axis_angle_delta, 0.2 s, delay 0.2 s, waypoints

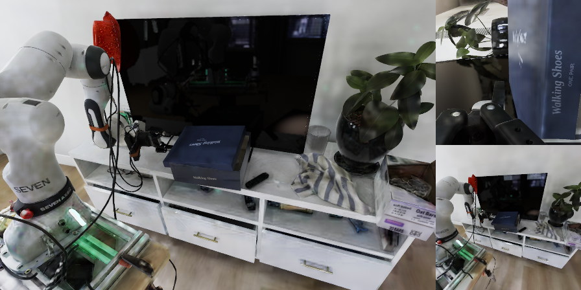R 515 21 121, 23 -97 1, 8 0 -100, 67. Camera -148 -642 714, 70 43 -57, 49 -87 -6

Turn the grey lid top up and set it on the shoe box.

position: -0.3 -1.1 3.0; rotation: -0.66 -0.24 0.71 0.8; gripper: 6.8
